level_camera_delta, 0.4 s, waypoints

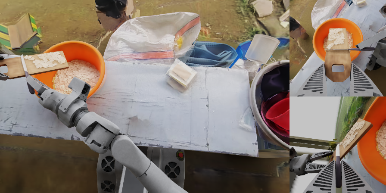R -411 521 261, -82 10 57, 16 99 4, 15. L -518 496 302, 29 95 15, 46 -1 -89, 78. Camera 767, -4 94 35, 100 4 0

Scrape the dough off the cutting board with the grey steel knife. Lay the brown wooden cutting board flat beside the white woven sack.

R535526517499500500485 L500500500500500500461
